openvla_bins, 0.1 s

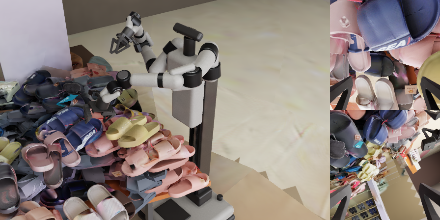R -251 -290 1868, -57 81 -12, 40 15 -90, 89. L -314 48 1701, -40 74 55, 79 -3 61, 89. Base. Camera 1382, 0 -83 -56

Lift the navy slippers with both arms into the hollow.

128 128 128 128 128 128 253 127 129 127 126 126 130 255 128 128 128
